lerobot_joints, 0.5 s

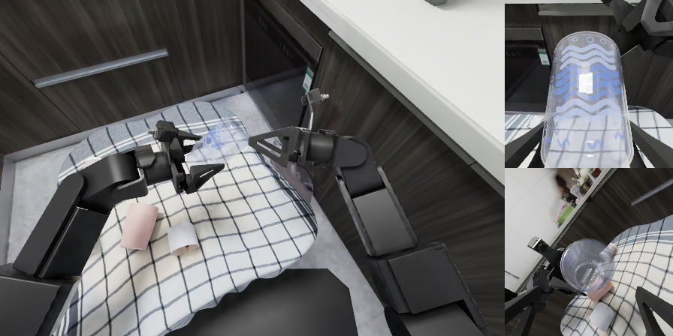R joints -8 9 16 -96 -78 23 60, 486 8 260, 21 98 -5, 64 -18 -75, 99. L joints 3 -28 -10 102 36 -48 -27, 477 105 225, 44 -86 -26, -89 -45 -1, 68. Torso joints 160. Base. Camera 218 26 615, 50 -1 -87, -1 -100 0
{"right_j1.pos": -8.5, "right_j2.pos": 8.5, "right_j3.pos": 15.8, "right_j4.pos": -96.2, "right_j5.pos": -78.0, "right_j6.pos": 23.3, "right_j7.pos": 59.9, "right_grip.pos": 99, "left_j1.pos": 2.9, "left_j2.pos": -27.6, "left_j3.pos": -10.5, "left_j4.pos": 102.0, "left_j5.pos": 36.5, "left_j6.pos": -47.7, "left_j7.pos": -26.8, "left_grip.pos": 68, "t1.pos": 160.0, "forward.pos": 0.0, "left.pos": 0.0, "turn_left.pos": 0.0}

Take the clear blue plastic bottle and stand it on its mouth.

{"right_j1.pos": -9.2, "right_j2.pos": 6.4, "right_j3.pos": 17.1, "right_j4.pos": -95.2, "right_j5.pos": -75.3, "right_j6.pos": 22.7, "right_j7.pos": 58.9, "right_grip.pos": 99, "left_j1.pos": 2.9, "left_j2.pos": -27.7, "left_j3.pos": -10.6, "left_j4.pos": 102.2, "left_j5.pos": 36.5, "left_j6.pos": -47.7, "left_j7.pos": -26.9, "left_grip.pos": 62, "t1.pos": 160.0, "forward.pos": 0.0, "left.pos": -0.1, "turn_left.pos": 0.0}
